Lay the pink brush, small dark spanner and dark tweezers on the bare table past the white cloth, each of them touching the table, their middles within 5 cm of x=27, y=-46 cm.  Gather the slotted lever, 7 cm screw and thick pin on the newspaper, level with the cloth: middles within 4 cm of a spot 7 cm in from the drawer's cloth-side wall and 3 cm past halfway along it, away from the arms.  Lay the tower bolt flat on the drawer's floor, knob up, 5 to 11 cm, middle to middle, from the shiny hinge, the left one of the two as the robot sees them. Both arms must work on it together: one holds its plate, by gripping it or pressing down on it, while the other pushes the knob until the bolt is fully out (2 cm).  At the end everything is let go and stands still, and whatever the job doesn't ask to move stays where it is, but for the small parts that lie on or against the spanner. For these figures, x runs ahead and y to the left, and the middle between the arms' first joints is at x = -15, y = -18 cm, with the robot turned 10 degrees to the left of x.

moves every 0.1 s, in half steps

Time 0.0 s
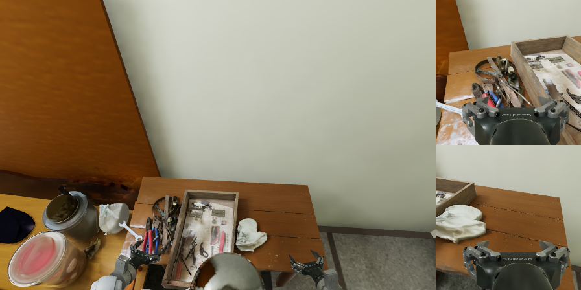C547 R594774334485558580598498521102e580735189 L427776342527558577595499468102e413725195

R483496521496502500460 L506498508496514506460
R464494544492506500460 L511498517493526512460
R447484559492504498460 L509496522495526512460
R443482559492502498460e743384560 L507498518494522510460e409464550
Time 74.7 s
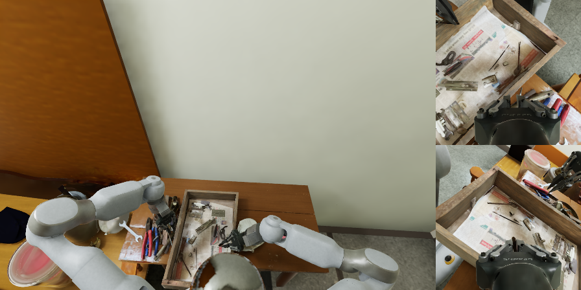C547 R503776339432573505466463586008e634712296 L447775351520595477423501436013e384652311

R560502503490512496493 L511502479
R576502510490516496493 L513502473502502500500
R548502506494510498493e518494461 L509502482
R548502504494510498493e516494461 L511502481502502502500
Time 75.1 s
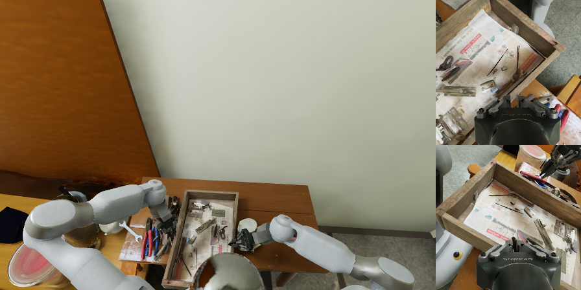C547 R514776340434575506472468591008e639708288 L449775347519596478423501437013e383652309

R562502505490514498493 L511502479
R578504508490518496493 L515502473502502502500
R548504506494510496493 L509502482
R548504504494510496493 L509506482502502500500
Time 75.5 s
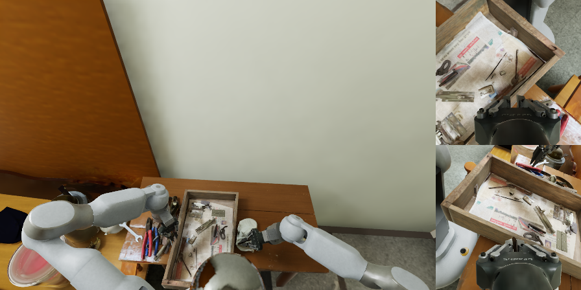C547 R527776341437577508481474595008e643704279 L451776343517596480422501437013e383652308

R562502507490514498493 L511510481502502500500
R580504512490516496493 L513510475502504502500
R552504511494510496493 L509508482
R550502508494512496493 L509508480e496508502
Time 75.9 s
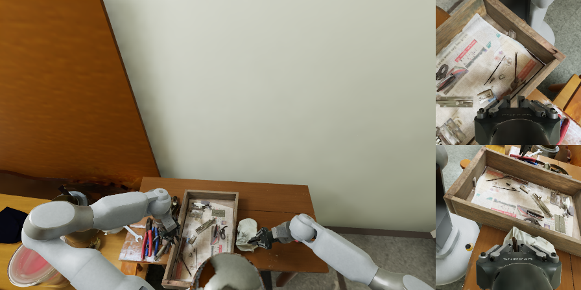C547 R538776342439579509488480597008e645700272 L453777340516597481421501438013e383652308

R564500507490514498493 L509510478502502502500e496508502
R582504512490518496493 L513512473
R552504511494512496493e503496474 L511508481
R550502506494510496493e503498476 L507512486502502502500
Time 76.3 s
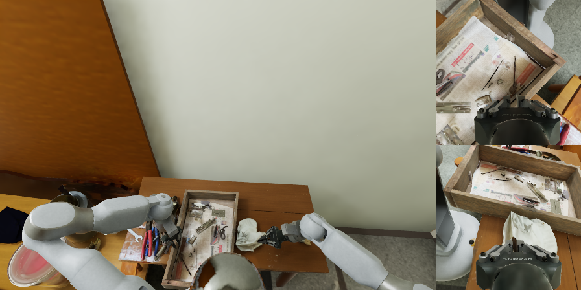C547 R549776344441580510497485599008e646697266 L454779336515597482421501439013e382653309

R562502505490514498493 L509518486
R580504510488518495493 L511522479502504502500
R552504507494510498493 L505514486
R550508508494512498493 L505516486
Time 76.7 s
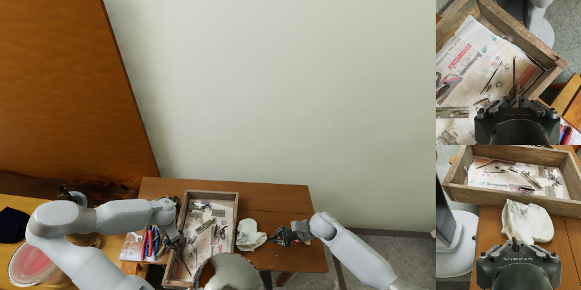C547 R561776345443582511505491599008e647694261 L456782334513598484420501440013e384653311

R564512507490516496493 L505522488502502502500
R580516508486520493493 L505528484
R550510504492512498493 L505516488
R544524506494508498493 L502516490500502502500
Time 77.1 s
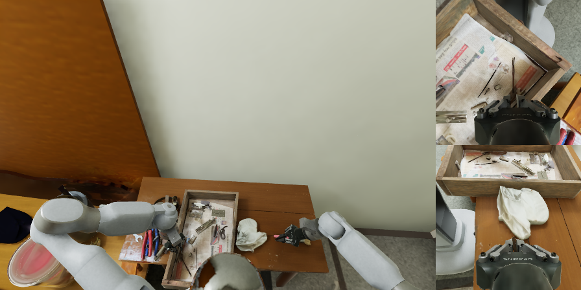C547 R572778347446584511515496599008e647693259 L456786332512598485419501441013e385654313

R550540504492510498493 L504522492
R562552503490512498493 L507524488502504502500
R536534500494508498493 L502514492
R524542499 L502512492
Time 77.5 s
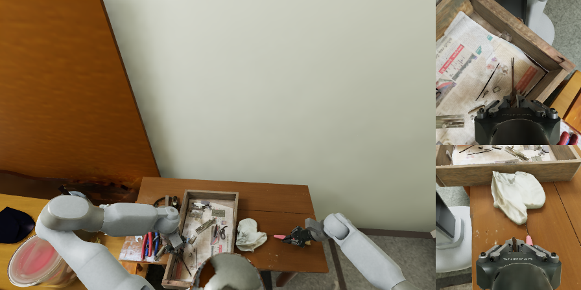C547 R581785348448585511520499598008e647693259 L457789331511598486418501443013e387655316

R522556499 L502516496
R524562497 L500518496502500502500
R520550499 L500514500
R512530499 L502508496
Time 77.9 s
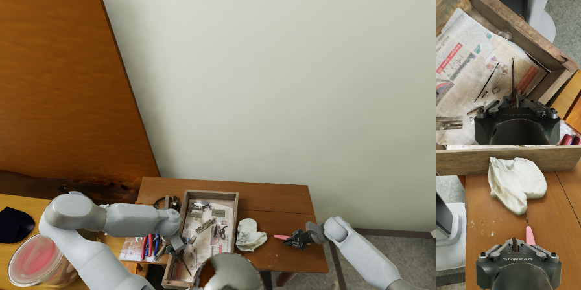C547 R584795348448585511520500598008e647695261 L457792330510599487418501442013e388656318

R508526496 L500508498
R506526498 L502510498
R506530496 L500510498
R504524496 L500508500
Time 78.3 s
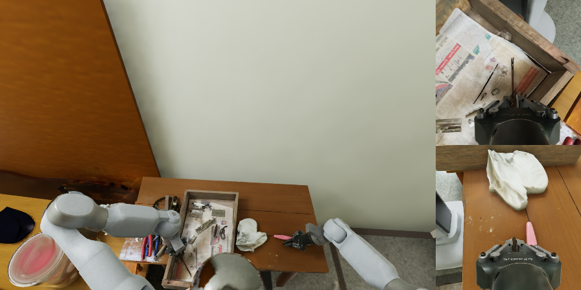C547 R585799348448585511521500598008e646697262 L458793330510599487418501443013e388656319

R504520496 L500508502500502500500
R504518498e498516500 L500508502
R504518498e498516500 L500506500
R502516496 L500506500
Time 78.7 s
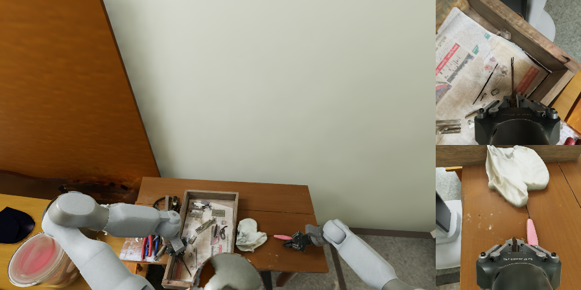C547 R586802348448585511521500598008e646699262 L458794330510599487418501443013e389657319

R502516496 L500506500
R502512500 L500506500
R502508498 L500504502
R502506496
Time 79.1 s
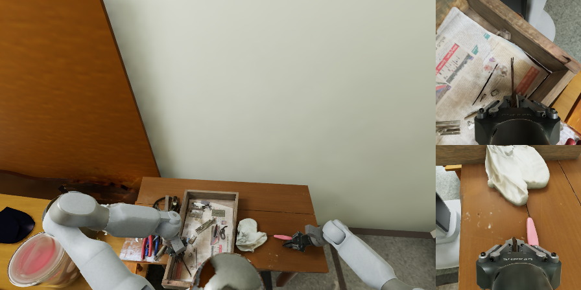C547 R586803348448585511521500598008e646699263 L458795330510599487418500443013e389657320

R500506496
R502506496
R502504496
R500504498
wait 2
R500500498500500500514 L506508490502500500500
R500500498500500500507 L513514481
